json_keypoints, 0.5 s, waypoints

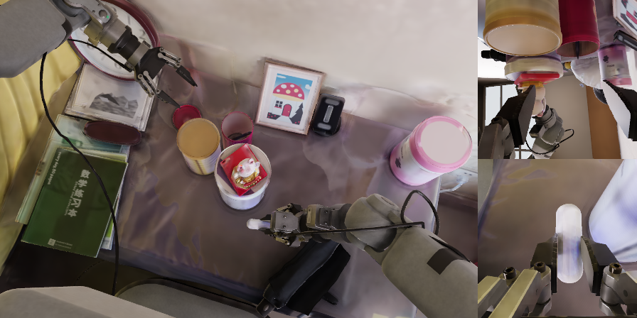R 294 -99 122, -8 60 -79, 98 21 6, 22. L 508 155 240, -23 -84 -50, 96 -26 0, 59. Camera 159 -82 1090, 27 9 -96, 30 -95 0
{"right": {"points": [303.0, -171.4, 217.4, 272.9, -103.3, 121.0, 314.3, -94.6, 123.5]}, "left": {"points": [535.0, 255.2, 299.8, 545.9, 144.4, 240.1, 469.6, 165.3, 239.9]}}

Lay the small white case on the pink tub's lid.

{"right": {"points": [374.3, -317.1, 284.7, 395.9, -243.6, 191.8, 414.8, -249.8, 193.5]}, "left": {"points": [535.0, 255.3, 299.8, 546.5, 144.3, 240.0, 468.9, 165.6, 239.8]}}
